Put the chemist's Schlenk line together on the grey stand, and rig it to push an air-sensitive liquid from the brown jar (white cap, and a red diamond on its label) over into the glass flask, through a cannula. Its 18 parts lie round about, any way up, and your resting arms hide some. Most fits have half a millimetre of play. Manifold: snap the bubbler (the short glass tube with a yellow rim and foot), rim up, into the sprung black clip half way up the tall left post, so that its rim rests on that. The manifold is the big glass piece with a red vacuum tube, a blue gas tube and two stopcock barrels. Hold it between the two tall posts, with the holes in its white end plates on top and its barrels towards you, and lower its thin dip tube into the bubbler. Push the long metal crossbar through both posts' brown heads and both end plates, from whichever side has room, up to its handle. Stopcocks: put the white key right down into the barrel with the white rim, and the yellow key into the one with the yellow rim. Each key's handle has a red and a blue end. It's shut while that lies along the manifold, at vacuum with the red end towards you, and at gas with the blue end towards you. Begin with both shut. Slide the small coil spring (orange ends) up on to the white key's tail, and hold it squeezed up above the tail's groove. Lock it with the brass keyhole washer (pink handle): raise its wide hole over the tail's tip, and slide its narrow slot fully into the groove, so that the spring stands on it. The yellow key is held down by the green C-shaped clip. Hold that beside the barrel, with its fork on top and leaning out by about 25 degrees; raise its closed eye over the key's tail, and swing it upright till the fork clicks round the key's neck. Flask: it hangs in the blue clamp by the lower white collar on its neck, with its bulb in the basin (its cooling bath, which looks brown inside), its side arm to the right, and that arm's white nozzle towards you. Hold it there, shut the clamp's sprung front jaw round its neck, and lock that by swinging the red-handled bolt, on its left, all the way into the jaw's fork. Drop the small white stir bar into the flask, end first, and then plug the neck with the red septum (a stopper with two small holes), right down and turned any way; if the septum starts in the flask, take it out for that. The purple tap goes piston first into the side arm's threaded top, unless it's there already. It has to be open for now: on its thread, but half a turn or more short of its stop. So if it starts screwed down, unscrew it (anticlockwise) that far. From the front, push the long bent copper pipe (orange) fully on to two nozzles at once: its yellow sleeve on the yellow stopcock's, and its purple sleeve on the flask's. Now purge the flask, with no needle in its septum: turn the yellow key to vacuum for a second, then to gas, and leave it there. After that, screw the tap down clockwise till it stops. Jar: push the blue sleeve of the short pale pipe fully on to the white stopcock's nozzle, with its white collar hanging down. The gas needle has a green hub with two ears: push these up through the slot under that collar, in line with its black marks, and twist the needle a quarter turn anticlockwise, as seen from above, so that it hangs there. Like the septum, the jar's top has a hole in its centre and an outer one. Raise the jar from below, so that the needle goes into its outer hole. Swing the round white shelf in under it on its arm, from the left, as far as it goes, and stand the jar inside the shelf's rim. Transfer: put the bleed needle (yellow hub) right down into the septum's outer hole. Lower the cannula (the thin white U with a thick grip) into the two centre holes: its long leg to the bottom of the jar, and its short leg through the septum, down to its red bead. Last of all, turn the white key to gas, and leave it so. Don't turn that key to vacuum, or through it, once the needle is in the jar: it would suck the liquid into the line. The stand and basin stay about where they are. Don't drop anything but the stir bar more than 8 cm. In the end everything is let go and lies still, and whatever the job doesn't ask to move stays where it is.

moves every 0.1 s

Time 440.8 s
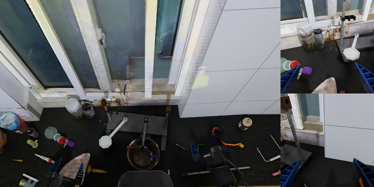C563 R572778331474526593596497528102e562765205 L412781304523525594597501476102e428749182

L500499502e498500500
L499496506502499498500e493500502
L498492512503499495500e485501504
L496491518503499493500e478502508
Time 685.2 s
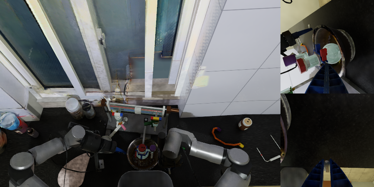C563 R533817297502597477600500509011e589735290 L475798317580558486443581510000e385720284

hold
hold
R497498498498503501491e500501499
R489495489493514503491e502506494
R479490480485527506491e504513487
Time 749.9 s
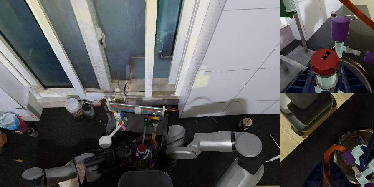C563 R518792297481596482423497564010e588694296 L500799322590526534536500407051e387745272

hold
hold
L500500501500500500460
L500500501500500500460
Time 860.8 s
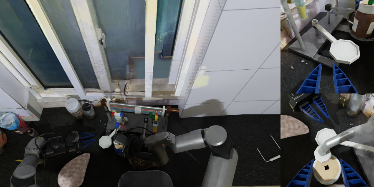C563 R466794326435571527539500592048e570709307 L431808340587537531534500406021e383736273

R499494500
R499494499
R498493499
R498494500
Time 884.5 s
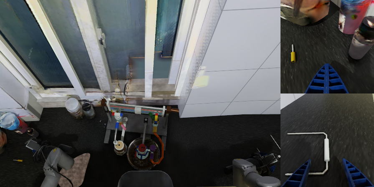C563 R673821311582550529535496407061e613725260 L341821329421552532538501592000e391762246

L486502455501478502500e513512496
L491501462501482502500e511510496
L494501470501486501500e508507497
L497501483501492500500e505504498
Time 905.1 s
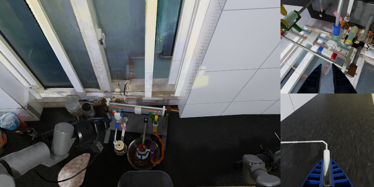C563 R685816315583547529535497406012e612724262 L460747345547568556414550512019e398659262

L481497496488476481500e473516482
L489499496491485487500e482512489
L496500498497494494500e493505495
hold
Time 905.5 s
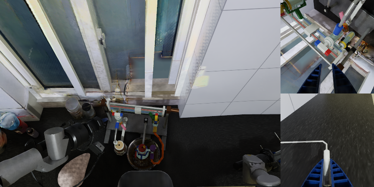C563 R685816315583547529535497406012e612724262 L455746344547566559426566485019e391664257

hold
hold
hold
L497498503499498499500e502497499
L488494509498492496500e498500496
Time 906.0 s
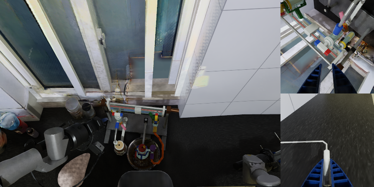C563 R685816315583547529535497406012e612724262 L454746345546565560428567483019e390664256

L476488517497483492500e491506491
L466486522495475486500e483513488
L461486522493470481500e480519487
L458492518489467477500e477525487
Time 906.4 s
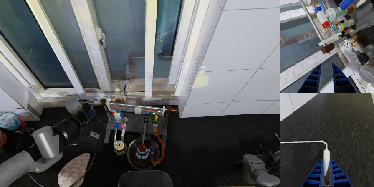C563 R685816315583547529535497406012e612724262 L439741352535562570457577453019e384670252

L462500512484466473500e476530490
L471510504480466469500e477536494
L487519495475469466500e479540500
L506526485470474465500e483542507
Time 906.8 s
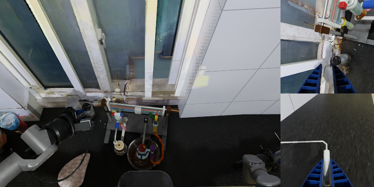C563 R685816315583547529535497406012e612724262 L429746352531568567515566426019e376683250

L526529476466479466500e488543515
L546526468464485468500e494541523
L558519459462492471500e500538528
L565511451461498476500e505534533
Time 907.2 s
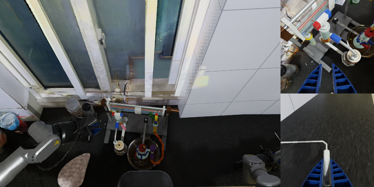C563 R685816315583547529535497406012e612724262 L450759336557575532554495416019e373701260

L565502446461503481500e511528536
L559493444464507486500e515521536
L549488445468509491500e517515533
L538486450473510495500e517510529
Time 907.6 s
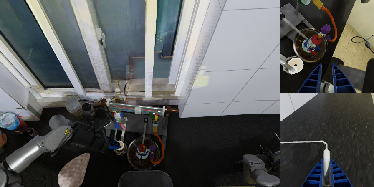C563 R685816315583547529535497406012e612724262 L471757315572569493543447427019e377709272

L527486458479510498500e516507524
L518488469485508499500e512504517
L510493482491505499500e507501510
L503498494497501500500e503500503
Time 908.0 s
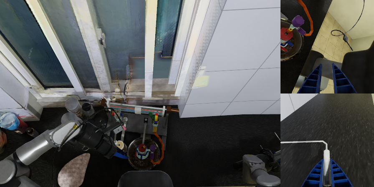C563 R685816315583547529535497406012e612724262 L480752302572562469533429437019e382711280

hold
hold
hold
hold
R498501502499498501490e501498499
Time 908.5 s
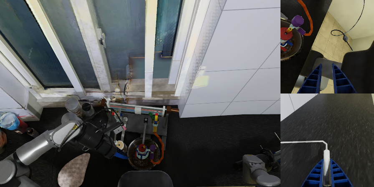C563 R685816316583547530536496407012e613724262 L480752302572562469533430437019e382711280

R493502508498495503490e502495498
R486503515496491505490e503491497
R478503522495486507490e504487496
R469502529494481509490e505483495
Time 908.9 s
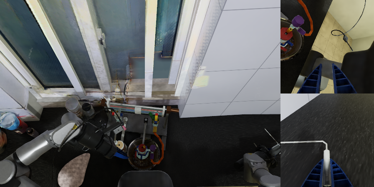C563 R679817322575554538548494412012e613721261 L480752302572562469533430437019e382711280

R460499534493476509490e505479494
R449494538493471509490e504477493
R438489539493467509490e504474492
R429482537494464508490e503472492
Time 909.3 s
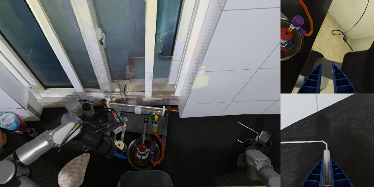C563 R653815338542569559585493447012e615710258 L480752302572562469533430437019e382711280

R420475532495460506490e502471491
R413468526497458505490e501470490
R409463516499456503490e499469490
R406461505501455502490e498470490
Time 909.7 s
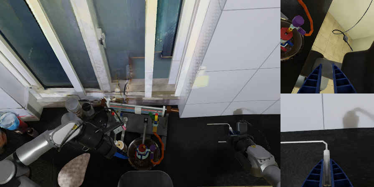C563 R615801346496573568600497509012e615698254 L480752302572562469533430437019e382711280

R407459493502455501490e496471490
R412460481503457500490e495471490
R419462472503460500490e494473491
R426465467504462500490e493476492
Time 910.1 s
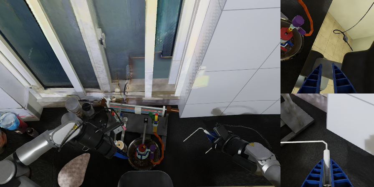C563 R583787338459571558579496561012e614688251 L480752302572562469533430437019e382711280

R436468464505465500490e493479493
R448474463503471501490e494482493
R460480467502477501490e494485495
R472485475502483500490e496489496
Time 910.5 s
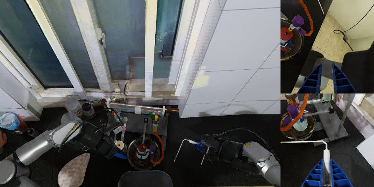C563 R561776323437567539545491589012e612680248 L480752302572562469533430437019e382711280

R484492483501490500490e497493497
R494497493500496500490e499497499
R499499498
hold
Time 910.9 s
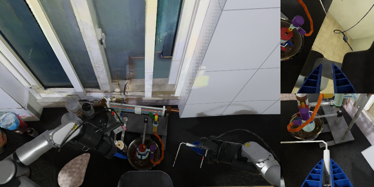C563 R557774319434567533537490592012e611679248 L480752302572562469533430437019e382711280

hold
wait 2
R491500499502497501490e502504501
R468496499507487503490e506516506
R436490497512474506490e510531515
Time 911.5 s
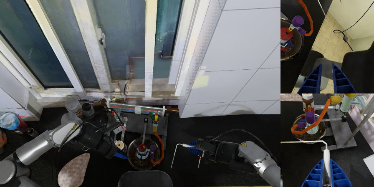C563 R549773318429564529525485596012e612683250 L480752302572562469533430437019e382711280

R413483493519463508490e510542527
R401477487524456509490e506546538
R402474479527454507490e498545546
R410473473530455506490e490537550
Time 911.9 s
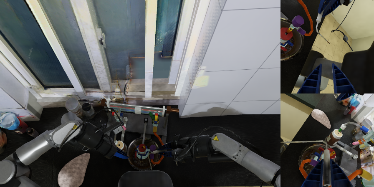C563 R512766310414551498469452582012e613700264 L480752302572562469533430437019e382711280

R424476471528459505490e483527549
R444483473522468503490e482518541
R466488482514480502490e487509525
R486494491506492501490e494503510
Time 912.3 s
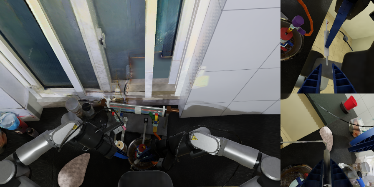C563 R494760301416551479446432550012e607707278 L480752302572562469533430437019e382711280

R496498497
hold
hold
hold
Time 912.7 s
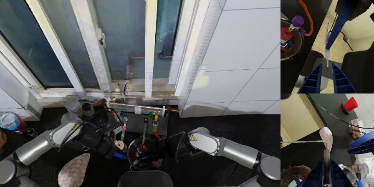C563 R493760301416551478446431549012e607707279 L480752302572562469533430437019e382711280

L500500500500500500511
L500500500500500500511
L500500500500500500506
hold
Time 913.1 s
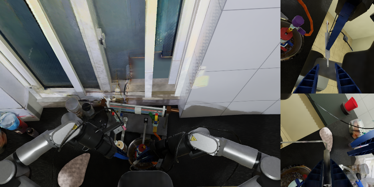C563 R493760300416551478446431549012e607707279 L480752302572562469533430437029e382712281

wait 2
L511511496500501500500e505506506
L534529485501502500500e514518515
L539532478501504499500e516521517
L521515484500504498500e509511509
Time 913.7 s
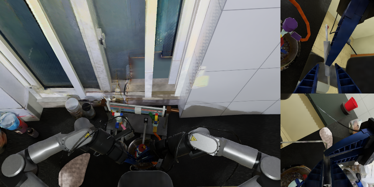C563 R493760300416551478446431549012e607707279 L491761297572562468531430435029e386717285

L505504495
hold
hold
hold
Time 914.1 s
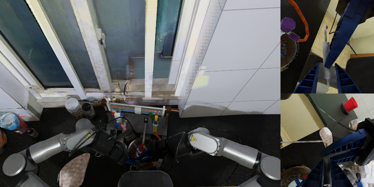C563 R493760300416551478446431549012e607707279 L492762297572561468531430435029e386717285

L500501499500500500470
L500500500500500500470
L500500500500500501484
L499500500500500501489
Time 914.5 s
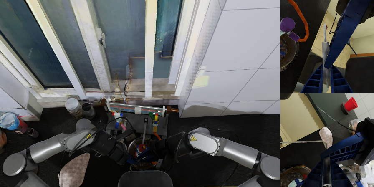C563 R493759301416551479446431549012e607707279 L492762297572562468531430435012e386717285

L500500500500500500489
L500500500500500500489
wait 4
R501501500500500500515
R501500500500500500515
R500500500500500500511
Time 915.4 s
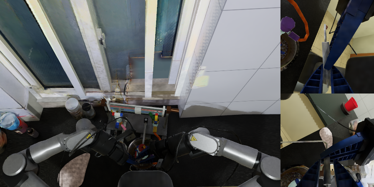C563 R493759300416551478446431549024e607707278 L492762297572562468531430435012e386717285

hold
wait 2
R514494504e504494493
R538480510e510482479
R544475513e511478475
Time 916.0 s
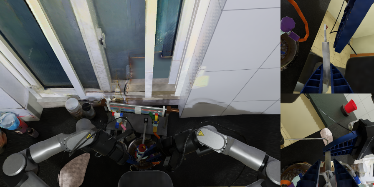C563 R502754302416550477446431548025e609704274 L492762297572562468531430435012e386717285

R524486509e505488486
R506497503
hold
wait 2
R515506509498503495500e500494498
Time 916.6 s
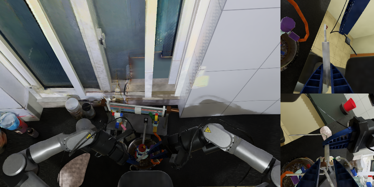C563 R506753304417551479445432549025e610700271 L492762297572562468531430435012e386717285

R543513524495509487500e501484493
R551512528496511485500e501481490
R528505516499507492500e501489494
R506500504
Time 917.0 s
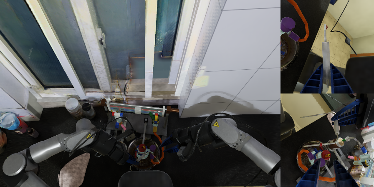C563 R520756312423562485442443558025e611696269 L492762297572562468531430435012e386717285

hold
hold
hold
R492512498492505502500e499507506
R477539491475515505500e496521517
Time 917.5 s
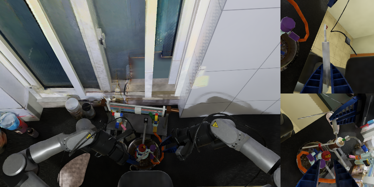C563 R519757312422561485444444562025e611696269 L492762297572562468531430435012e386717285

R468561479461521505500e493532524
R475555477467517502500e493528519
R489527487485507500500e496514509
R497506496496501500500
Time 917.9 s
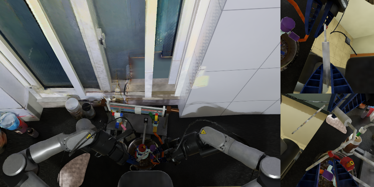C563 R510776305417552480463475589025e608706276 L492762297572562468531430435012e386717285

hold
hold
hold
L500501500502502500490e501498502
L499502499508509501490e506491507
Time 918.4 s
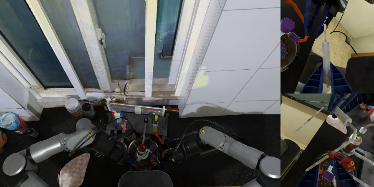C563 R509776305417552480463475589025e608706276 L492762297571563468529433432012e387715286

L498505499515516504490e512482513
L496505501520522506490e517473517
L492505505523526507490e520467516
L489504509523526508490e520464513
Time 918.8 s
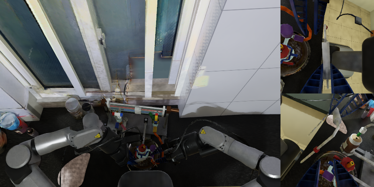C563 R509776305417552480463475589025e608706276 L489764298554578468508458410012e393705292

L488502511520523508490e519466509
L489501511516518507490e515471505
L492500508510511505490e510482502
L496500504504505503490e504492501
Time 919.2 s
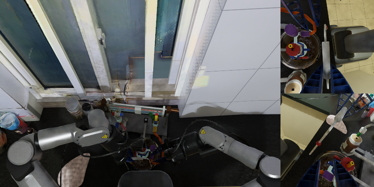C563 R509776305417552480463475589025e608706276 L486764301540588474491475404012e398695294

L498501501
hold
hold
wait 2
L496499513505501502490e503493500
